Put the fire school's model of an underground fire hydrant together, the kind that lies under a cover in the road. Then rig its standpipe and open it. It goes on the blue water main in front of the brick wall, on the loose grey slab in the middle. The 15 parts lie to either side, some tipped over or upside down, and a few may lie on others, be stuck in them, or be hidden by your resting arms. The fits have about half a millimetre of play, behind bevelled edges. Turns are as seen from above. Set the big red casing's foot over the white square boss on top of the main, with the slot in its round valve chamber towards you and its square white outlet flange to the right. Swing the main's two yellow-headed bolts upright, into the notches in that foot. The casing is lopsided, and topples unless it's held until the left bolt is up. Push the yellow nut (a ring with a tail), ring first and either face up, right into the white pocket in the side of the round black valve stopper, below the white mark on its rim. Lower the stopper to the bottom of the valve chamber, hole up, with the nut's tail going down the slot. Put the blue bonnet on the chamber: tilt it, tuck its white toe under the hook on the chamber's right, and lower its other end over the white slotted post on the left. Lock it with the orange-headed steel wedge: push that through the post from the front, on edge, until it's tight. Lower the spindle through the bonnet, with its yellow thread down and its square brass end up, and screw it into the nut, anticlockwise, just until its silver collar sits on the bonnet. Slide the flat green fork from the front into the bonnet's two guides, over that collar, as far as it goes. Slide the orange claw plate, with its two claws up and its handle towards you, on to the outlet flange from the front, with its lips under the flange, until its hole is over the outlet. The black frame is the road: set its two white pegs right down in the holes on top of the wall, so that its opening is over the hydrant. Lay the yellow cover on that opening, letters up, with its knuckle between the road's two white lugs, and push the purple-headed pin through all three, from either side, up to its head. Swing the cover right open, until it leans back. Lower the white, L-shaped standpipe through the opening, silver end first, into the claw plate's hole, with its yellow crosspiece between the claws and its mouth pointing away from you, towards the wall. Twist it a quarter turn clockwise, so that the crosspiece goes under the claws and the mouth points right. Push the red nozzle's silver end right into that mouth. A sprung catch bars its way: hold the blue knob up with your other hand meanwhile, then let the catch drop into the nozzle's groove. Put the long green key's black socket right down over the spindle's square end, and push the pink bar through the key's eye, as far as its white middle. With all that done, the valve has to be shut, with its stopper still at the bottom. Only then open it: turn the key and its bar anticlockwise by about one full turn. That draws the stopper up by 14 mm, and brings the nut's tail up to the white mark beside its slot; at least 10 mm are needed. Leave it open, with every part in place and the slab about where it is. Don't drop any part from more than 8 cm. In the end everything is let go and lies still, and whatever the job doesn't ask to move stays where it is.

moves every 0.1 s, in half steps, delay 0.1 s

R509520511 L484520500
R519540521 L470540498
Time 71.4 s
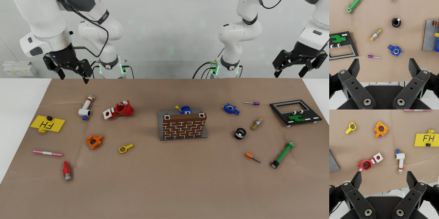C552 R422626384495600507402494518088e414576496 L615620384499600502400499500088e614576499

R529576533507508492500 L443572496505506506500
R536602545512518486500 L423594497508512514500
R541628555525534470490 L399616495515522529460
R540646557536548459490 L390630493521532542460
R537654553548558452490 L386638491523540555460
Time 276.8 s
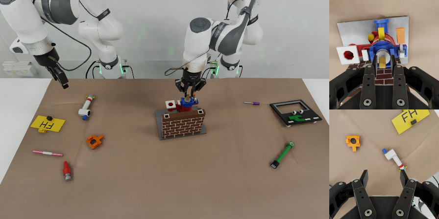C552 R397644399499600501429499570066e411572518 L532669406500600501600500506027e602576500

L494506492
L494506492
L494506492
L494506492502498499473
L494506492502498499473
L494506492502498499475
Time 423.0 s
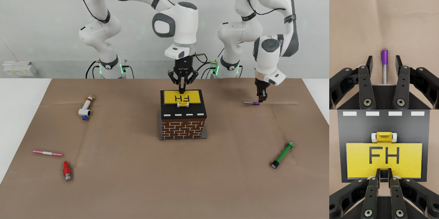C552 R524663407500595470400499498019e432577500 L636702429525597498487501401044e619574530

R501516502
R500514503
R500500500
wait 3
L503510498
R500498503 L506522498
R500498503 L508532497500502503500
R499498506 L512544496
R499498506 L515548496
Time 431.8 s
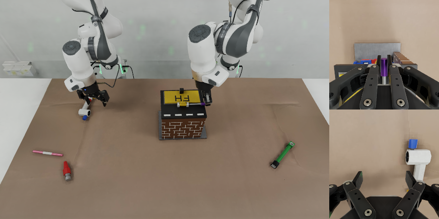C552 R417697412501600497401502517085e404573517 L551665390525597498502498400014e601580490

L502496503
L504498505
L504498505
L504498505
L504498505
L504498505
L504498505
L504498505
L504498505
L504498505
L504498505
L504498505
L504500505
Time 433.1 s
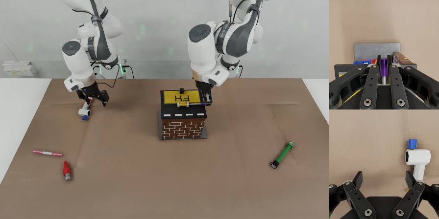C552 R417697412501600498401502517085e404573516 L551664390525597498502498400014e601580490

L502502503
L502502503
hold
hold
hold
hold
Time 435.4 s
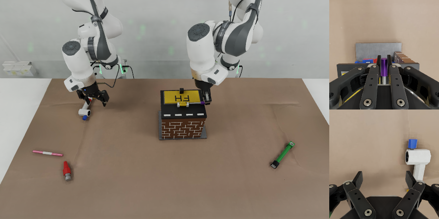C552 R417697412501600498401502517085e404573516 L551664391525597498501498400014e601580490

L486502496
L486502496
L486502496
L486502496
L486502496
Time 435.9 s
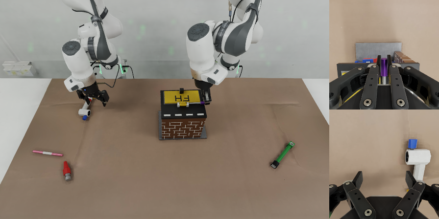C552 R417697412501600498401502517085e404573516 L551664391525597498502498400014e600580490

L486502496
L489502496
L492504499
L497502502
L505500503
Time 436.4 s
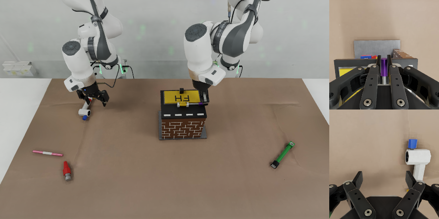C552 R417697412501600498401502517085e404573516 L548664390525597497501497400014e600580489

L511500504
L511500504
L511500504
L511500504
L511500504
L511500504
L508500504
L505502503
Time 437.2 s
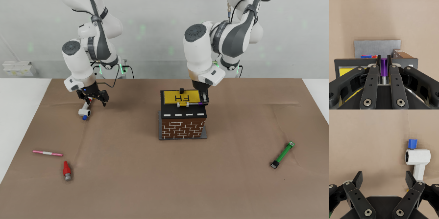C552 R417697412501600498401502517085e404573517 L549664390525597498502498400014e600580489

L502500503
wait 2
L498500501
L494500502
L492500503
L490500503
L487500503
L484500502
L481500502
L478500502
L478500502
L478500502
L478500502
L478500502
L478500502
L478500502
L478500502
L478500502
L479502499
L479502496
L479504493
L480504491
L481504489
L483504488
L485502491
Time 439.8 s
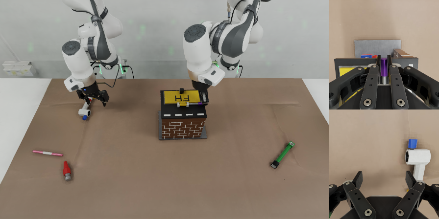C552 R417697412501600498401502517085e404573516 L548664390525597498502498400014e599581488

L487500493
L489500496
L489498499
L487500500
L488500502
L488500502
L488500502
L488500502
L488500502
L488500502
L488500502
L488500502
L488500502
L496500501
L501498502
L501498502500500500514
L501498502500500500513
L501498502500500500513
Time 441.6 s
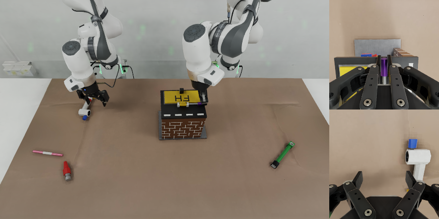C552 R417697412502600498401502517085e404573516 L548664390525597498502498400018e599581488

L502498499500500500505
L505498493
L507498492
L507498492
L507498492
L505496493
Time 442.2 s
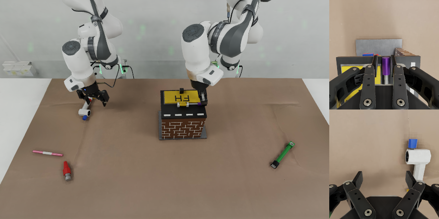C552 R417697412502600498401502517085e404573517 L547664391525597499501498400027e599581488

L502498496
L500498497
L506500498499502511500
L513504497499502521500
L524504499498502530500
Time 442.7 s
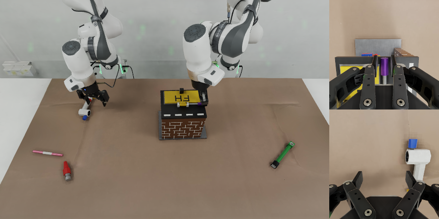C552 R417697412502600498401502517085e404573517 L547664390523597499502498400027e600580489

L537506504498502530500
L543506512496502531500
L539506517495504529500
L529504520495504519500
L522504521496504511500
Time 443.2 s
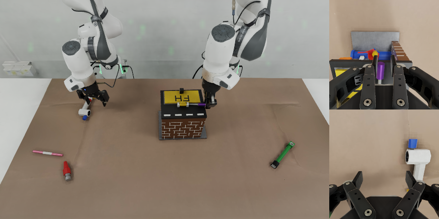C552 R417697412502600498401502517085e404573517 L551665387503600499504499400027e604578493

L512504521497504505500
L505504516497504502500
L506506513498504501473
L506506513497504500473
L504504512498504501476
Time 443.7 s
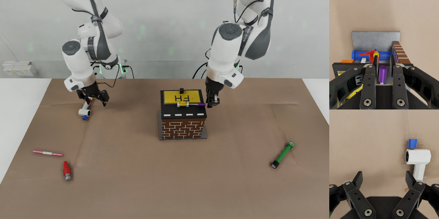C552 R417697412502600498401502517085e404573517 L553665389500600499504499400017e605577496

L505500509498504501491
L503498508
L502498503
hold
hold
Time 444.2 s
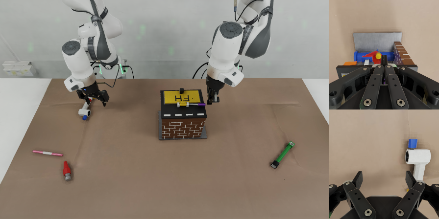C552 R417697412502600498401502517085e404573517 L553665390500600498502498400000e606576498

L498502497
L498502497
L498502497
L498502497
L498502497
L498502497
L498502497
L498502497
L498502497
L498502497
L498502497
L499502496
L499502496
L499502496
L498500497
hold
L498498497
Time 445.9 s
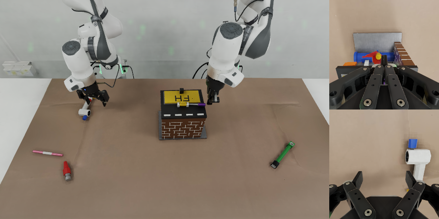C552 R417697412502600498401502517085e404573517 L553666390500600498502498400000e606576498

L498496497
L498498497
hold
hold
hold
hold
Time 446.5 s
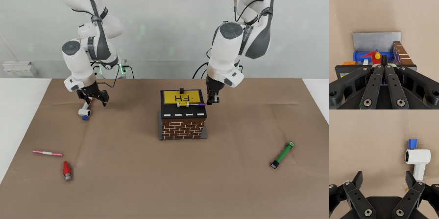C552 R417697412502600498401502517085e404573517 L553665390499600498502498400000e606577498

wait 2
L497498502
L493498501
L490498500
L487500500499498498500
L487500500
L487502500
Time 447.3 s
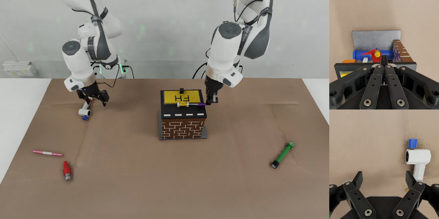C552 R417697412502600498401502517085e404573517 L552665390499600497501497400000e605577497

L486502498
L486502498
L484502500
L484502500500494497500
L483500498500494497500
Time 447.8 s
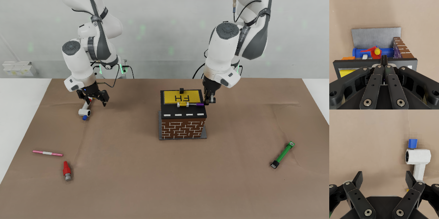C552 R417697412502600498401502517085e404573517 L549665389499600497500497400000e605577496

L482500499500494497500
L480500501500494497500
L481500502500494497500
L480500503499494496500
L478500502499494496500
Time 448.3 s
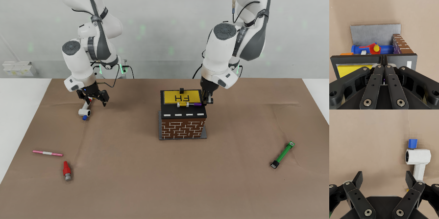C552 R417697412502600498401502517085e404573517 L547665389498600498500498400000e604578495

L477500503499494496500
L478502502499494496500
L481502502499494496500
L483502501499494496500
L483500501499494496500
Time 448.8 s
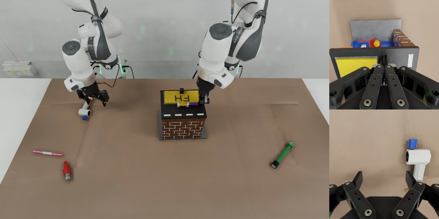C552 R417697412502600498401502517085e404573517 L543666389497600498500498400000e603578494

L482500499499494496500
L480500501498494494500
L480500501499494493500
L486500501499494493500
L486500501498496494500
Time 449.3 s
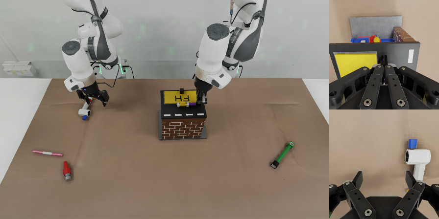C552 R417697412502600498401502517085e404573517 L541665389497600498500498400000e603578493

L487500500498496494500
L486500501496496495500
L486500501496496495500
L486500501496496495500
L500500500500500500500
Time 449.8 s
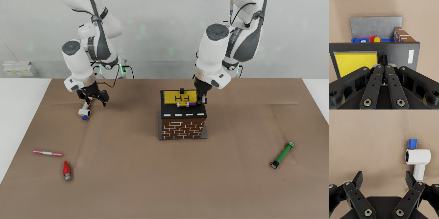C552 R417697412502600498401502517085e404573517 L541665389498600499501499400000e603579492

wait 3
L518482501
L536464500
L562438504501506502500
L583418511500510503500
L579418522497540512500
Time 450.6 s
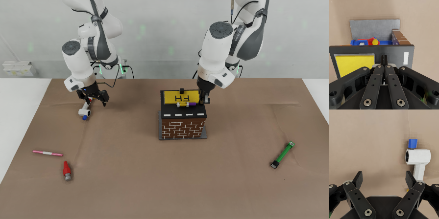C552 R417697412502600498401502517085e404573517 L544662387498600499500499400000e603578493

L566428532493566523500
L546450542488586530500
L538472551484592531500
L526488556478594530540
L521496555472594532540
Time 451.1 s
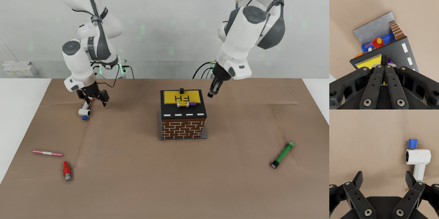C552 R417697412502600498401502517085e404573517 L551650389481598499455491411001e608576501

L515500554466592532538
L514502553462592533525
L509502554456590532513
L505502552454588532500
L503502552449586533500
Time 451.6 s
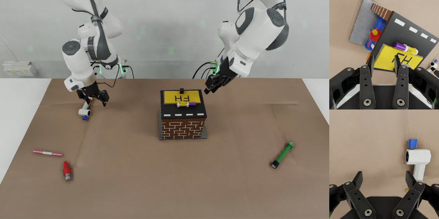C552 R417697412502600498401502517085e404573517 L550650395459591499417462459040e612574509

L500502551445584533500
L500504548440580534500
L500504548438578534500
L497506548434574532500
L497504548431572532500
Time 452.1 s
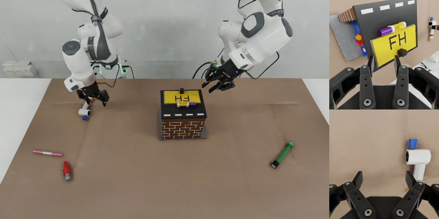C552 R417697412502600498401502517085e404573517 L548650399439579500423441524040e616573514

L493504546426568533500
L493504546424566532500
L489506544419562533500
L488506543416558533500
L484508541414554533500
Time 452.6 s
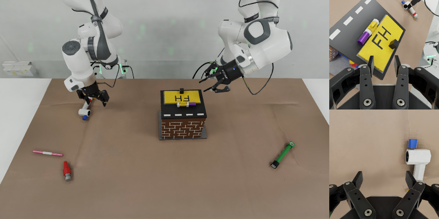C552 R417697412502600498401502517085e404573517 L544651403422563499461453579040e619573515

L481510538414550533500
L475512535423540528500
L469516532432534523500
L459524525456520515500
L449532520475510510500
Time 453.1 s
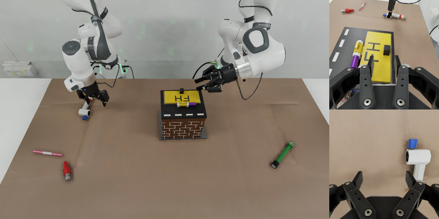C552 R417697412502600498401502517085e404573517 L538653407411546498496495600040e620574514

L450536511490502503500
L455540505
L473532501
L487520500
L499510496496496498500
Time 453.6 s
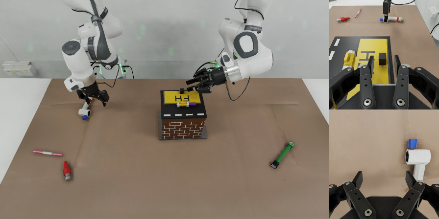C552 R417697412502600498401502517085e404573517 L529657409410543500500501600040e618574511

L502506496494496499500
L503506498494496499500
L503506498496496501500
L503508500
L502508506
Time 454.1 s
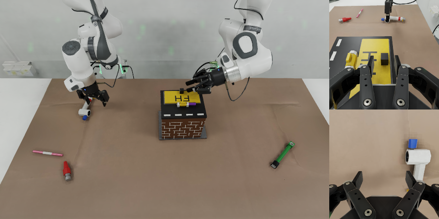C552 R417697412502600498401502517085e404573517 L529657408410543498499503600040e618574511

L502508506
L502504506
L502500506
L501498504
L502496503
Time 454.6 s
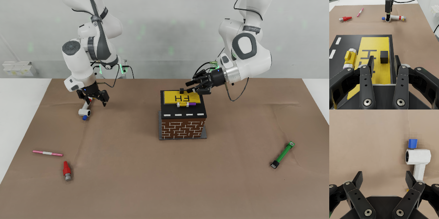C552 R417697412502600498401502517085e404573517 L529659408410543497498503600040e618574511

L501496502
L501496502
L501496502
L501496502
L501496502
L501496502
L501496502
L501496502
L501496502
L501496502
L501496502
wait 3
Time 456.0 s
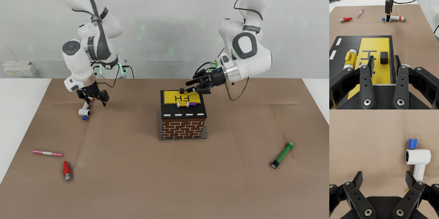C552 R417697412502600498401502517085e404573517 L529658408410543497498503600040e618574511

hold
L494506502
L486508501
L480512501
L473514498
L472518497
L472520494
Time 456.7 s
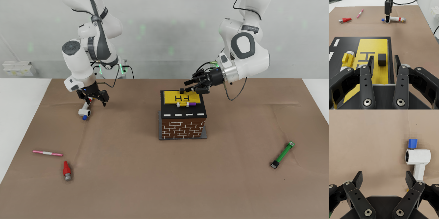C552 R417697412502600498401502517085e404573517 L527658409409542497498503600040e618574511

L473522491
L473524488
L479524486
L483524485
L488522484
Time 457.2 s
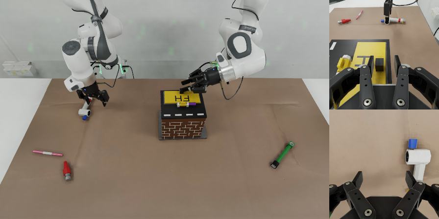C552 R417697412502600498401502517085e404573517 L524659410409542497498503600040e617574511

L488520484
L488516484
L490510485
L492502486499500498460
L495498491500500500460
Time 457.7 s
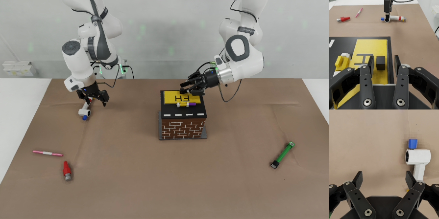C552 R417697412502600498401502517085e404573517 L523662409410543497498503600039e615574509

L498496497500500500463
L501496502500500500478
L501496504500500500483
L501496504500500500483
L501496504500500500483
L501496504
L501496504
L501496504
L501496504
L501496504
L501496504
L501496504
L501496504
L502496503
L502496503
L502496503
L502498503
L502498503
L502498503
L502498503
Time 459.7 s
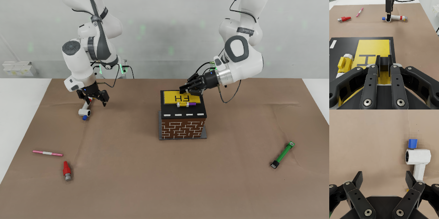C552 R417697412502600498401502517085e404573517 L522662408410543497498503600017e614574508

L502498503
L502498503
L502498503
L502498503
L502498503
L501494502508500501490
L500492500516500500490
L500482497528500500490
